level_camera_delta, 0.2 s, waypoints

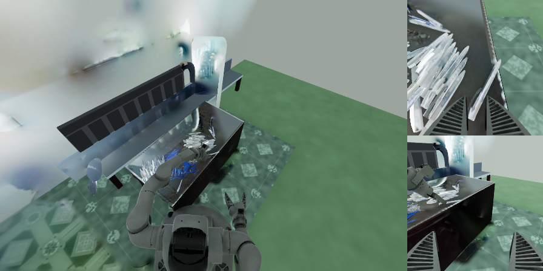R 242 1151 443, 4 38 93, 100 -1 -4, 119. L 73 1298 865, 41 77 49, 77 0 -64, 29. Camera 1316, 2 76 64, 100 -2 0

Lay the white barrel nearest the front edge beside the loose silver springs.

L500500500499500500471
